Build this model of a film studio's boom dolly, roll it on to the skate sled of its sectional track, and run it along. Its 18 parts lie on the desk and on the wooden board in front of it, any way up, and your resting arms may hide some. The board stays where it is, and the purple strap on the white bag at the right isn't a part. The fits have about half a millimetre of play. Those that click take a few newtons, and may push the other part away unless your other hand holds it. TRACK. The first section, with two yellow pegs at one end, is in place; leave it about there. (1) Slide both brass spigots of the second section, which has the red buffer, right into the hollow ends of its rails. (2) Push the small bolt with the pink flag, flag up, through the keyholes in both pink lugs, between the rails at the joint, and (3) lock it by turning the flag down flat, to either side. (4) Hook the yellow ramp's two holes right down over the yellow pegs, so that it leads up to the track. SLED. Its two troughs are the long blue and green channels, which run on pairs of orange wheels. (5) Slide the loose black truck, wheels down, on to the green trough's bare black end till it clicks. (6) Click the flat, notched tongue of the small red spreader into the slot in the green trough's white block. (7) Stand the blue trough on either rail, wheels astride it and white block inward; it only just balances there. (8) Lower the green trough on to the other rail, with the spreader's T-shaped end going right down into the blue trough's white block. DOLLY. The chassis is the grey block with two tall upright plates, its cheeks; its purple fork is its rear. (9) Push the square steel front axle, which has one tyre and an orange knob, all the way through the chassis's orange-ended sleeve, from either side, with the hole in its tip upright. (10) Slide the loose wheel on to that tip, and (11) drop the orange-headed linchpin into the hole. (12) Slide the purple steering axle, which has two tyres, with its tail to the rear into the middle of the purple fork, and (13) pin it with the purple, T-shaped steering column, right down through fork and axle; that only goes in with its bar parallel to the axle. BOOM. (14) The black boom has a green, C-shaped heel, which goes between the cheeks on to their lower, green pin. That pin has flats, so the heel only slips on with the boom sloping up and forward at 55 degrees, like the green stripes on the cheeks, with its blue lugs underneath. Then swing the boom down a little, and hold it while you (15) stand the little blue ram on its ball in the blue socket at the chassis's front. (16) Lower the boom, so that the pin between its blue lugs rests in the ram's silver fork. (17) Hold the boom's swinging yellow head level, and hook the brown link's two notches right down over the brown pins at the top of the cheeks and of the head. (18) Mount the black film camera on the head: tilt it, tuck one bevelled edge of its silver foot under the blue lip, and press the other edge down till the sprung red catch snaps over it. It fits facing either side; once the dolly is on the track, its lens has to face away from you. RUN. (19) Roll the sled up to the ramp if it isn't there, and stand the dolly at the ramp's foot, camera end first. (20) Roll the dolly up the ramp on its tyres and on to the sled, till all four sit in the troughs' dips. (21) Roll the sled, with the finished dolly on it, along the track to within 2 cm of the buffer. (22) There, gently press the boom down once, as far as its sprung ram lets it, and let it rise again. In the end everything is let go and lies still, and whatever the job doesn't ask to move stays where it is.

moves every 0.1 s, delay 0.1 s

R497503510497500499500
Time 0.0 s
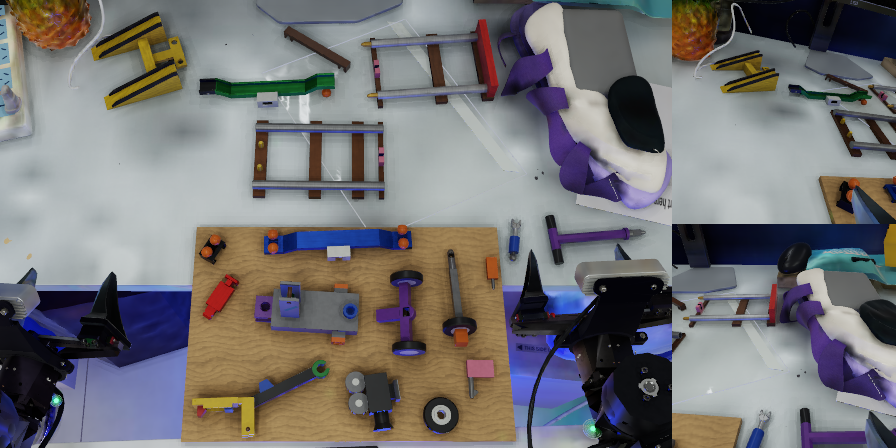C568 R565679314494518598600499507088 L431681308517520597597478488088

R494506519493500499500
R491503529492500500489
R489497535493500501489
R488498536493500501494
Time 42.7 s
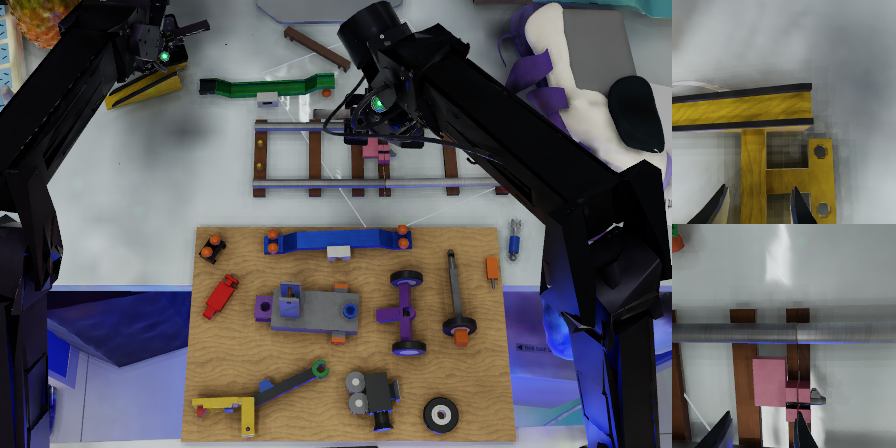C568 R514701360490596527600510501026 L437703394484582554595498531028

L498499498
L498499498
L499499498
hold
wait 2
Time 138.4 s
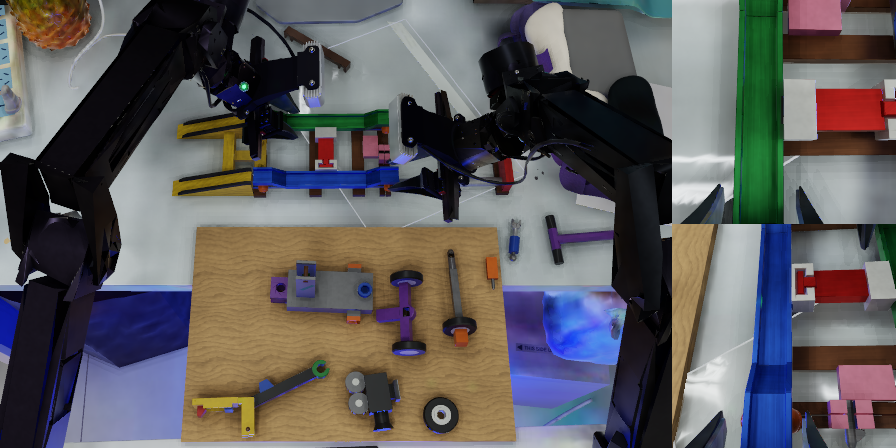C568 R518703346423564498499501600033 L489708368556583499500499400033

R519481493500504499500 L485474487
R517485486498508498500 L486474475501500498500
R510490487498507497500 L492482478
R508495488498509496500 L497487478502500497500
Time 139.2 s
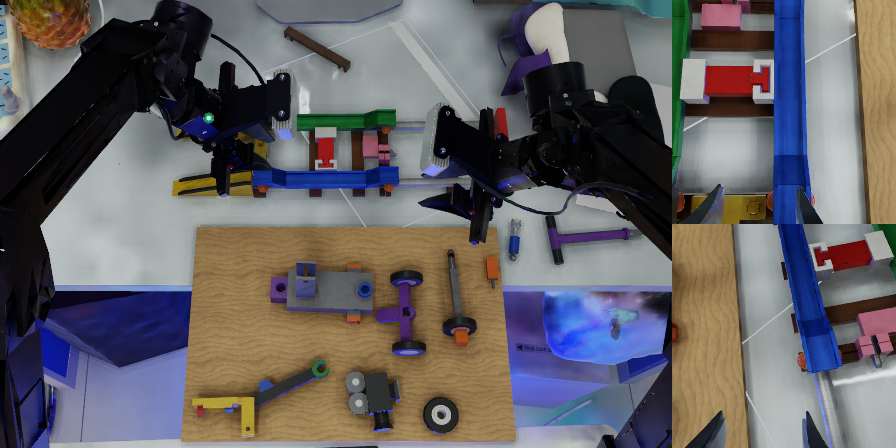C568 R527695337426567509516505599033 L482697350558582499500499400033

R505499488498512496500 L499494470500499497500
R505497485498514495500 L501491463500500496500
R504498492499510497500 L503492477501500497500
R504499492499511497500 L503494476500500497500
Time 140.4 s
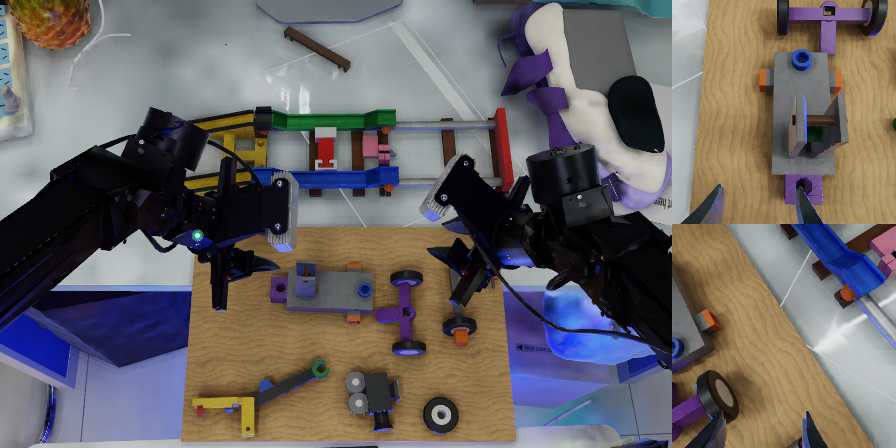C568 R530693321440574531553507585033 L486692316566575498497500400033

R504498484501519497500 L511499478501502497500
R505498480500523498500 L508499484
R506499481500524498500 L504499496
R507501482500524499500
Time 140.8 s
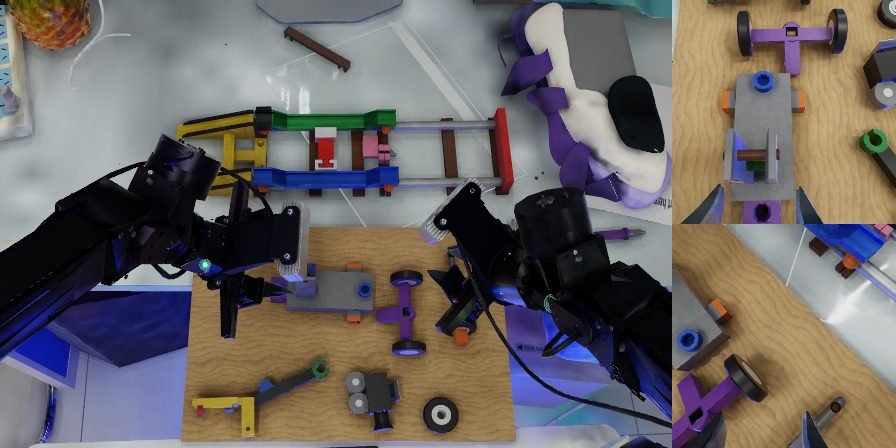C568 R530692313449575542568506573033 L490692310568573497495501400033

R507501481500525499500
R508503482499525499500
R508504483499525500500
R509507484499525499500
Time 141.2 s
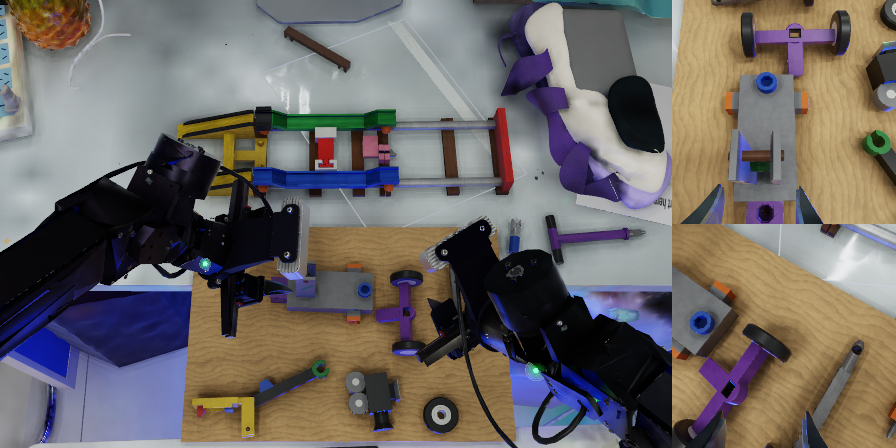C568 R531693304461576552584506554033 L490692310568573498496501400033

R510507485500525499500
R512508486501525498500
R513508488501524498500
R512505494502518498500
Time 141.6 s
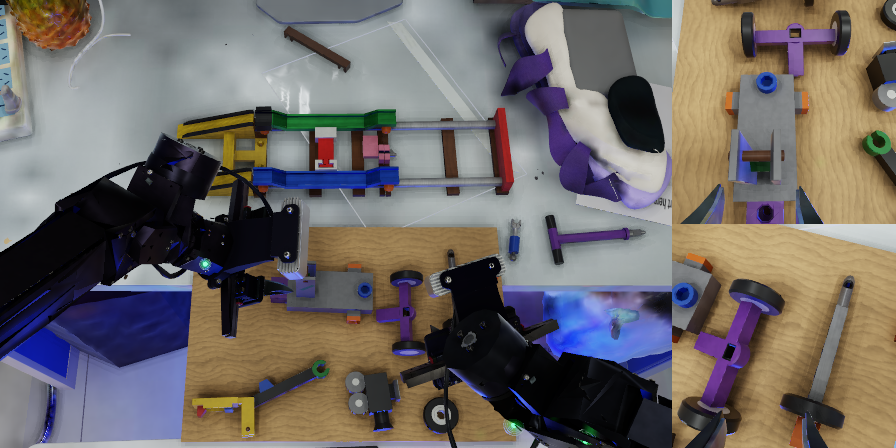C568 R532696296476579557595506532033 L490692310568573498496501400033

R511503497504515499500
R509502498505514499500
R509502498504513499500
R509502499504511498500
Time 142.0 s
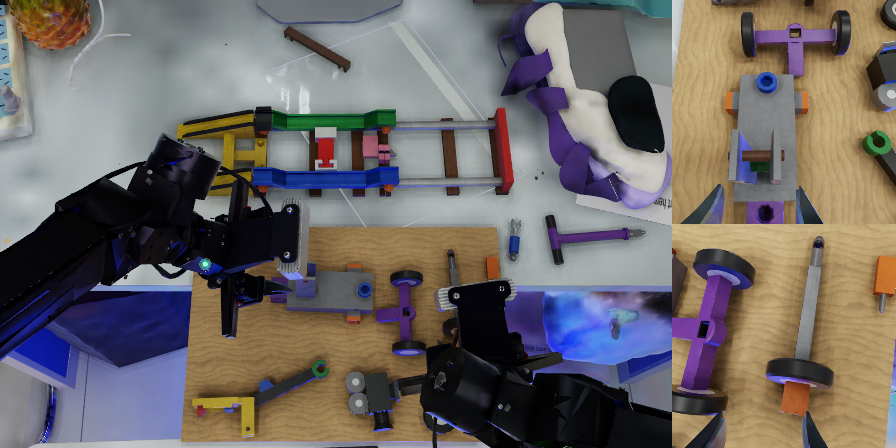C568 R535699293486579559599504517033 L490692310568573498496501400033

R507500500504509499500
R506499501505508499500
R506498501506508499500
R507499501506508499500
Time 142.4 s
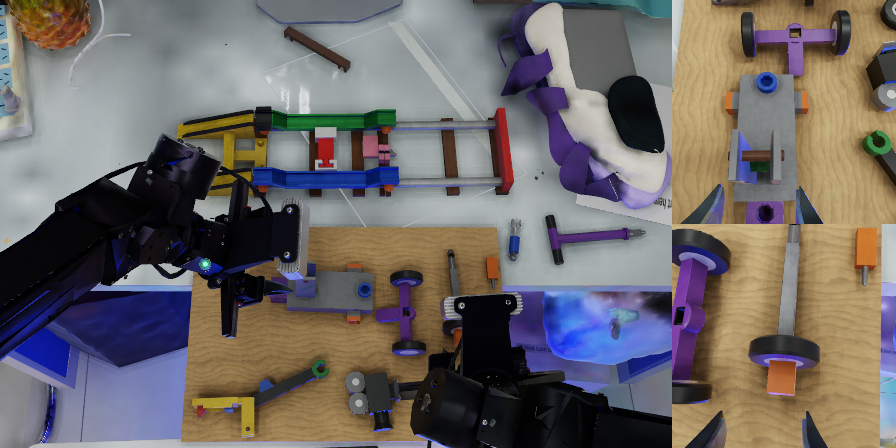C568 R536701290492579560600503508033 L490692310568573498496501400033

R506497503506507499500
R505496504506505499500
R503495505505503499500
R503495506505502499500
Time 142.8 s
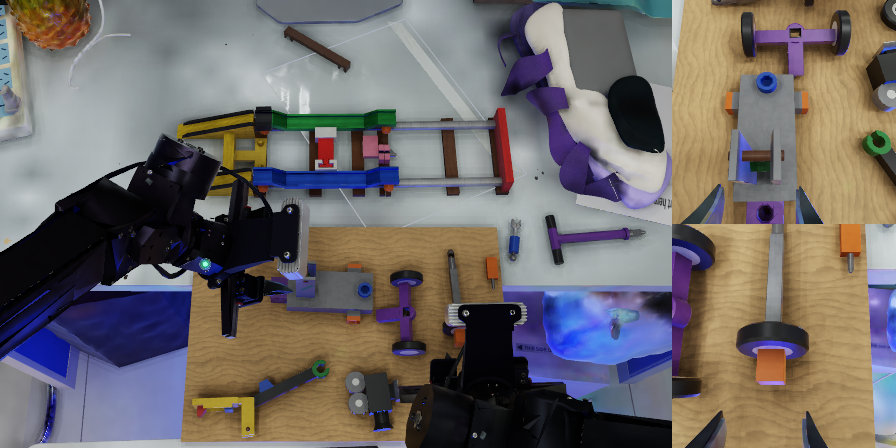C568 R537702289496579562600502503033 L490692310568573498496501400033

R503495506505502499500
R503495506505502499500
R502497505503501500500
R501498503
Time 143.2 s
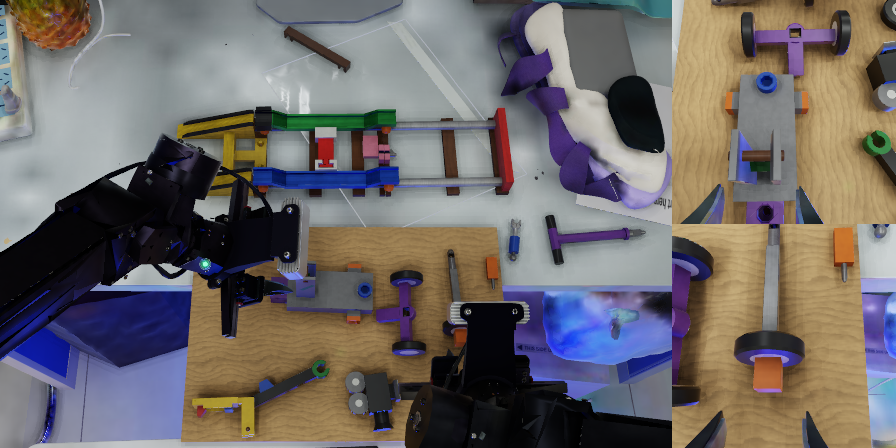C568 R538701290497577564600502502033 L490692310568573498496501400033

hold
hold
hold
R500504503501500499500 L503504500
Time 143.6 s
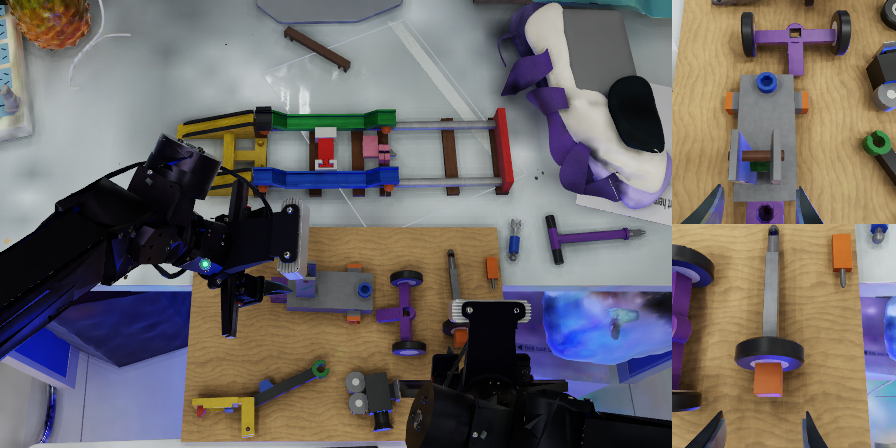C568 R538700291497576565600503502033 L490692310568573498496501400033

R500508506 L506508500499499500500
R500506505 L505507500
R499505505500499499500 L505507501
R499506505 L505506501
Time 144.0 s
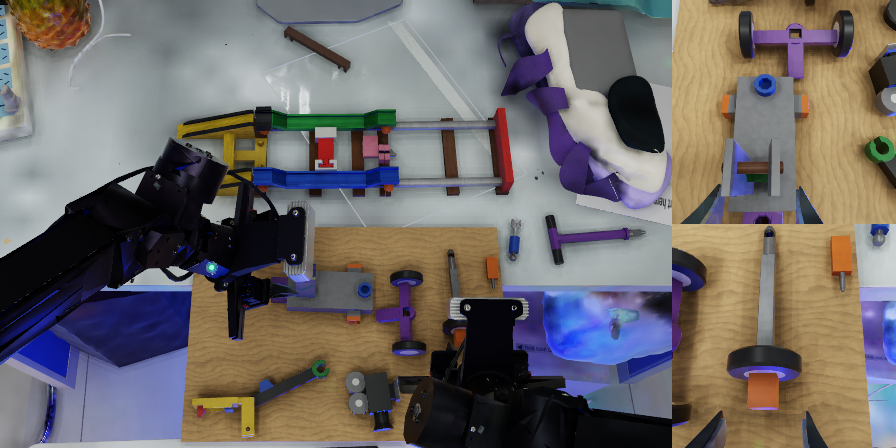C568 R538702293498576565600501501033 L491693310568573498496500400033

R499507505 L505508500
R498507504 L505507500
R498506502 L504505501
R498506502 L504505501
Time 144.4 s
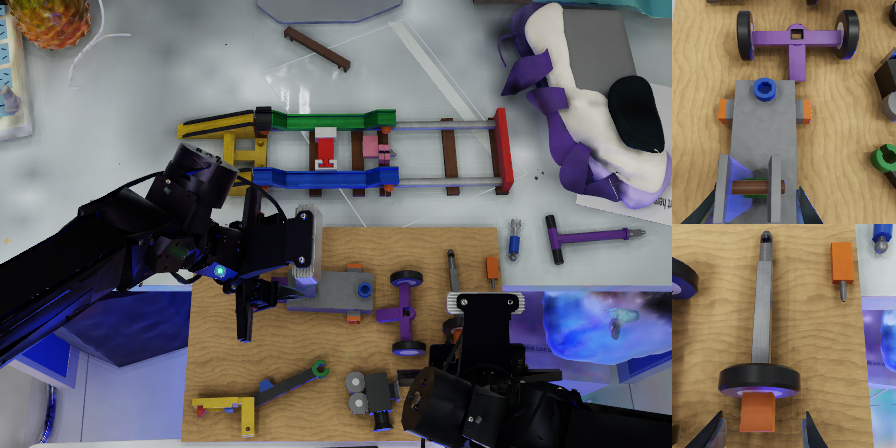C568 R538704295499575566600500501033 L493696310568573498496500400033

R498506502 L505506501
R497505501498499501467 L503504500500500501467
R497503500498499501467 L501502501500500501467
R498502499498499501481 L500501500500500500479
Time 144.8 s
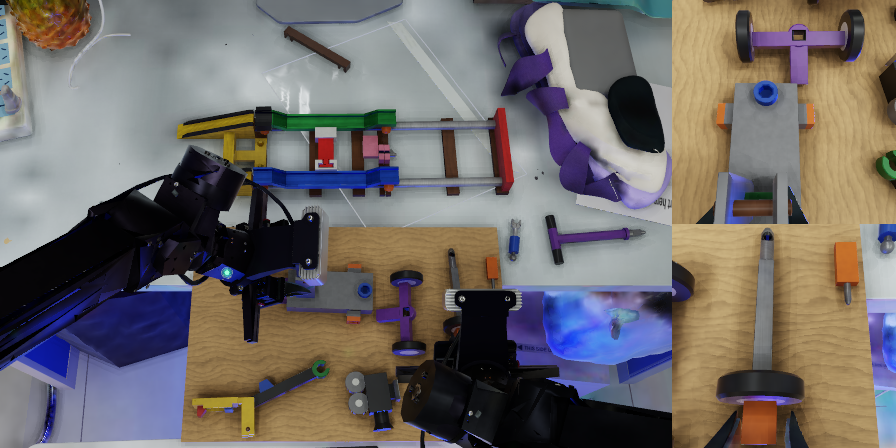C568 R538706296499575566600500502017 L495697310568573498496500400022

R498502498498499501486 L500501501500500500479
R498502498499499501486 L500501501500500500479
R498502498499499501486
R499501498
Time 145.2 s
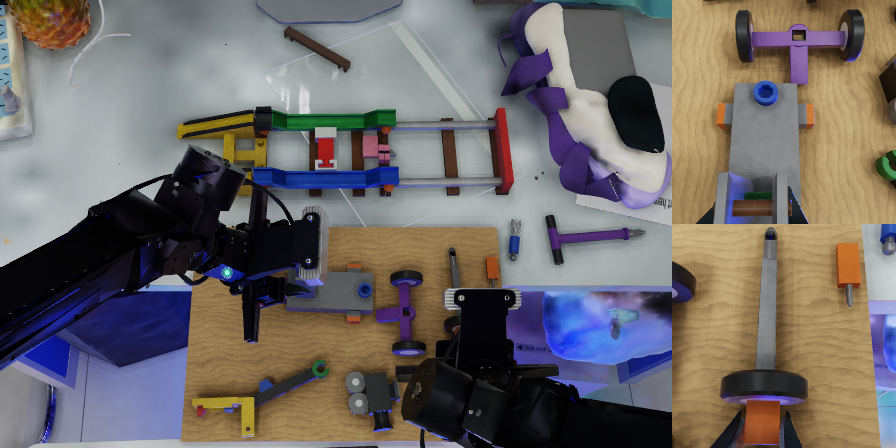C568 R538706296498575566600500502015 L495697310568573498496500400022

R500501498
R500502498
R500502498
R501501499
hold
R500501499
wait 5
R500498499 L500497500
R500495499 L500494500
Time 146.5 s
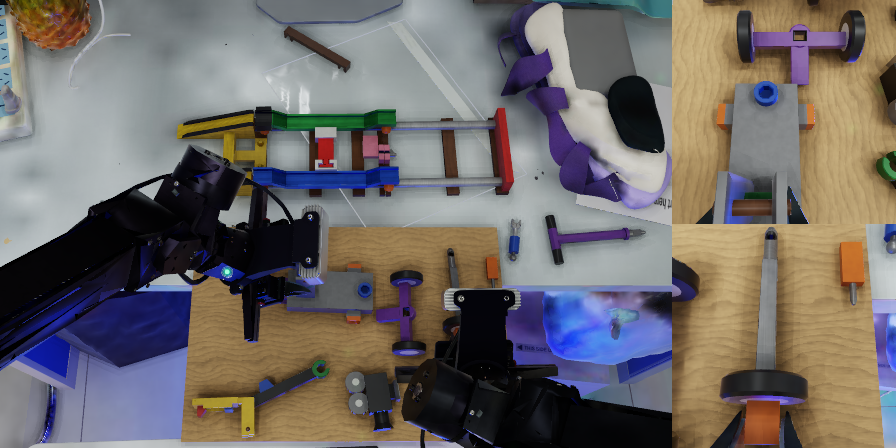C568 R537706296498575566600501502015 L495697310568573497497500400022

R500485500 L499482499
R499474503 L499471499
R497470511504497500490 L498464499503503499490
R496473518505492498490 L497466500505506499490
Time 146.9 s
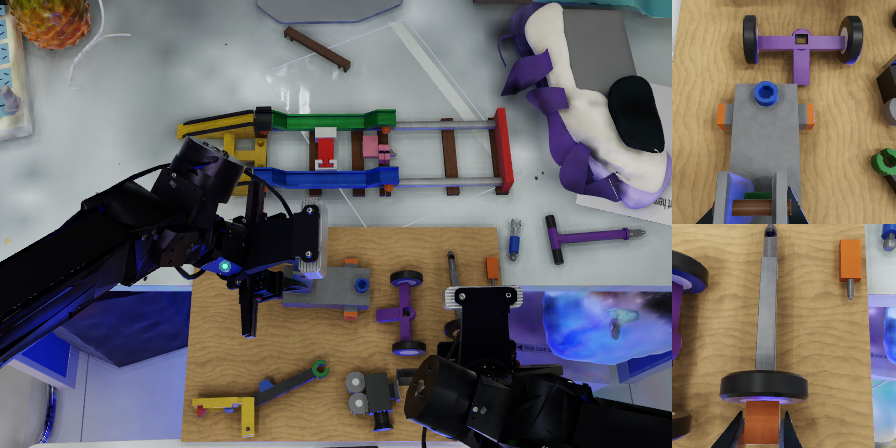C568 R537702295497578562600501504014 L494692311566575498497500400022

R493478523506487496490 L492475501509510501490
R490479527507484495490 L489481502512513502490
R487479529508482495490 L487483503514516503490
R486478529508481495490 L487483504514517503490
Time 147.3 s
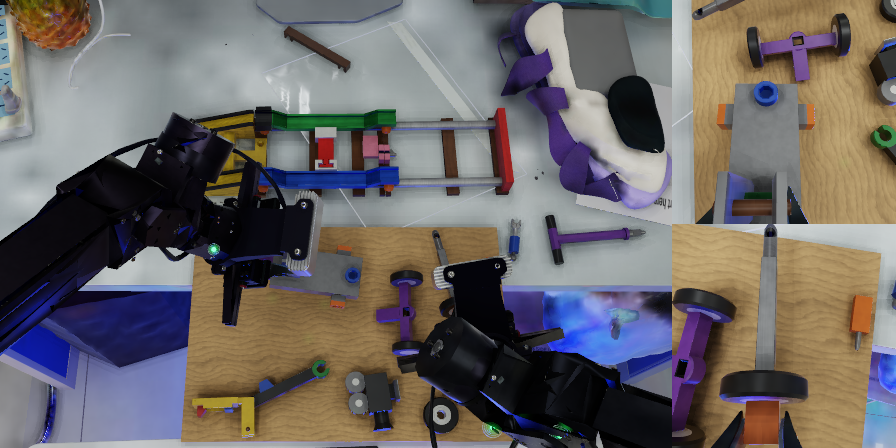C568 R535697300491578562598495521014 L491685312563578499485511402022

R486477529509481495490 L487484504514517502490
R487476528509482495490 L488485503513517502490
R487475528509482495490 L488485503513517503490
R487475527509482495490 L488485503513517503490
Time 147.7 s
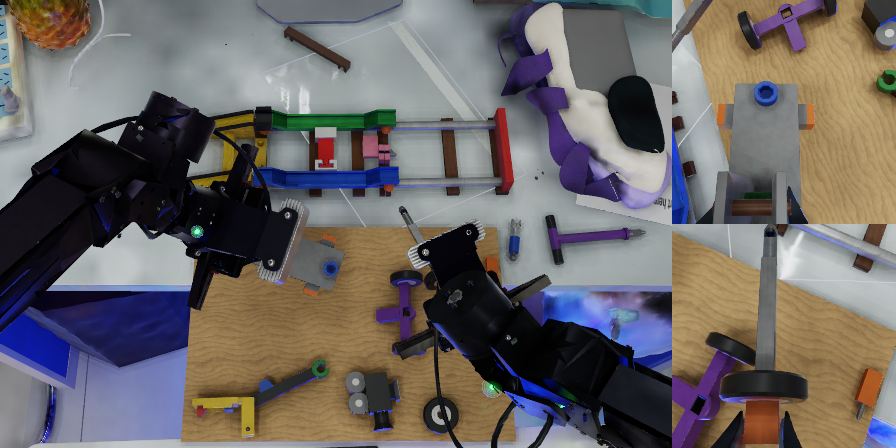C568 R531692308481577561589487544014 L486681315558581501465526410022

R488476526509482495490 L487486503512518503490
R488476526510482494490 L487486502511518503490
R488476525510482494490 L487486502511518503490
R489475524509482494490 L487485502511519503490
